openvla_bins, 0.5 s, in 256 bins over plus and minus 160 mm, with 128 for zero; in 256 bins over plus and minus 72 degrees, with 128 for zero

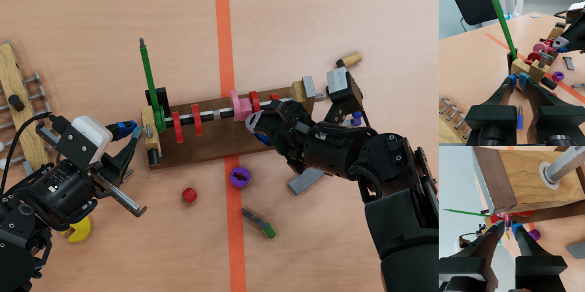R 47 -25 889, -73 -25 64, 48 48 73, 10. L -108 -18 877, 60 -59 54, 77 61 -19, 3. Camera 918, 0 -30 -95

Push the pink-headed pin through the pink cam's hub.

138 130 117 128 128 129 37 105 161 125 91 108 120 84
